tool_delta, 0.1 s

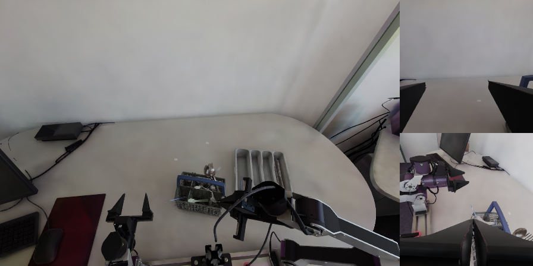R 53 550 195, -77 55 33, 28 -16 94, 2. L -269 683 271, -3 -3 100, 100 2 3, 87. Camera 906, -1 75 66, 100 2 0

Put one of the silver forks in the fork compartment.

R518527486493500512498
